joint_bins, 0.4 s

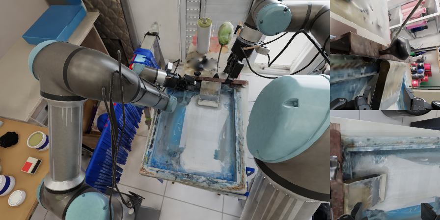R joints 92 -59 72 -85 -74 -93, 611 -56 176, -31 27 -91, -95 -8 30, 88. L joints 79 -47 109 -189 -142 151, 628 79 69, 21 -85 -48, -13 -51 85, 53. Camera 75 0 752, 48 24 -84, 25 -96 -13

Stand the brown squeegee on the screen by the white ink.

128 128 128 128 128 128 255 128 127 128 130 129 129 154
